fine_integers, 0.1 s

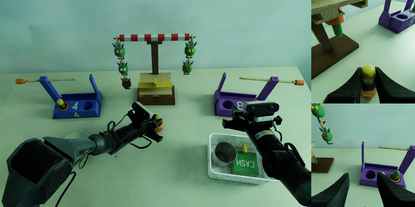R 366 -277 219, 92 5 -38, 5 -100 0, 47. L 409 -4 78, 62 -63 -47, -71 -71 1, 22. Camera 16 -12 766, 56 1 -83, 0 -100 -2
36594,-27738,21857,-25851,-731,-17325,4656,40911,-406,7772,22166,-9063,13219,2168

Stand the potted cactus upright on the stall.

36592,-27714,21856,-25846,-740,-17324,4610,41326,-447,7315,22193,-8912,13343,1082
